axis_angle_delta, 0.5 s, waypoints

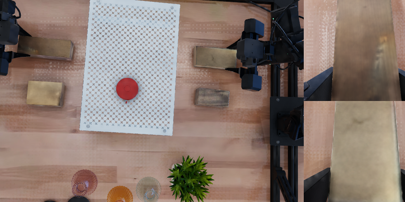R 181 -285 23, 3 59 -81, 100 -4 0, 55. L 190 275 30, -3 -62 -79, -100 5 0, 47. Camera -4 1 846, 7 -8 -99, 3 -100 8

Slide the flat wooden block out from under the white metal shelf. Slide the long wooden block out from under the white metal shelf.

right position: 0.0 0.0 0.0; rotation: -0.96 -0.06 -0.29 0.6; gripper: 8.0
left position: -0.1 0.0 0.0; rotation: 0.28 0.13 -0.95 0.2; gripper: 7.4
